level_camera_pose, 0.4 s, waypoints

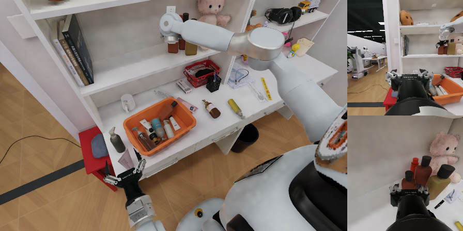R -7 460 921, 2 57 82, 100 1 -3, 78. L -199 563 254, -47 6 88, 88 1 47, 102. Camera 895, 0 79 61, 100 0 0
R498615480502557582600501497078 L450641314453506588588501547102

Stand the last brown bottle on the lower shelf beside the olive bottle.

R499614474503556583600501496079
